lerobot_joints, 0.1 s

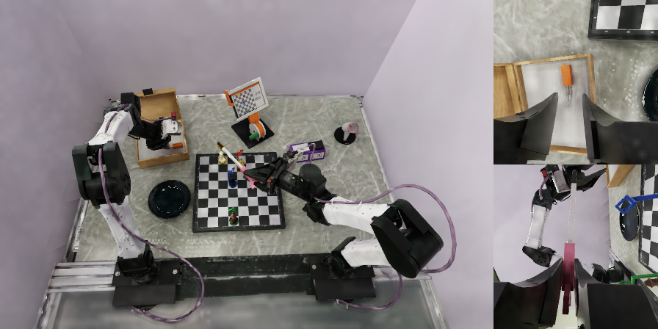R joints 35 75 22 48 -20 96, 243 -17 213, 56 83 -8, -15 0 -99, 14. L joints 6 116 92 -54 39 91, 443 270 107, 24 -62 -75, -97 -8 -24, 33. Camera -173 22 953, 52 -4 -86, -4 -100 2
{"right_j1.pos": 35.3, "right_j2.pos": 74.9, "right_j3.pos": 21.7, "right_j4.pos": 47.8, "right_j5.pos": -20.4, "right_j6.pos": 95.9, "right_grip.pos": 16, "left_j1.pos": 5.8, "left_j2.pos": 115.6, "left_j3.pos": 92.2, "left_j4.pos": -53.6, "left_j5.pos": 39.5, "left_j6.pos": 91.0, "left_grip.pos": 38}

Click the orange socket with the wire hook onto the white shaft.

{"right_j1.pos": 35.3, "right_j2.pos": 74.9, "right_j3.pos": 21.7, "right_j4.pos": 47.8, "right_j5.pos": -20.4, "right_j6.pos": 95.9, "right_grip.pos": 0, "left_j1.pos": 8.6, "left_j2.pos": 122.3, "left_j3.pos": 100.7, "left_j4.pos": -63.4, "left_j5.pos": 46.2, "left_j6.pos": 91.0, "left_grip.pos": 39}
